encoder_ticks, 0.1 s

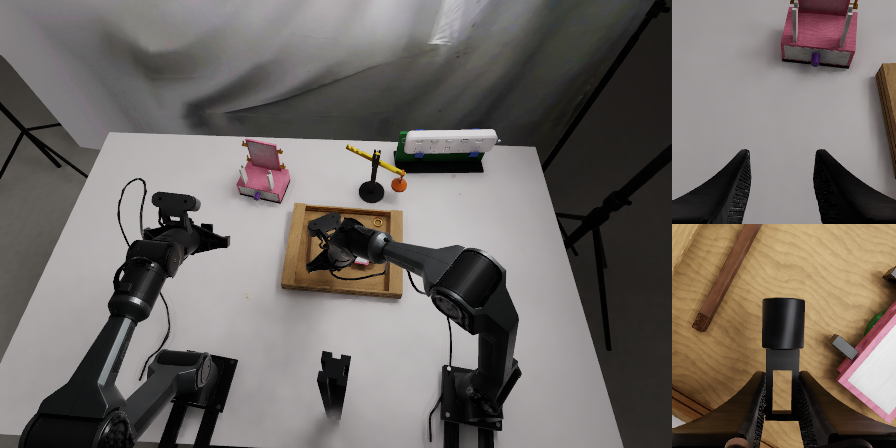R joints 50 112 -73 -10 41 29, 283 14 68, 22 14 -96, 49 -87 -2, 18. L joints 5 58 -39 4 34 -1, 270 303 228, 69 3 -72, -4 -100 -7, 36. Camera -119 -6 930, 51 2 -86, 5 -100 0
2620,3320,1214,1931,2517,2374,18,2106,2703,1603,2097,2436,2040,36

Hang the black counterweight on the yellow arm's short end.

2577,3249,1203,1981,2552,2352,0,2054,2711,1630,2147,2354,2042,37
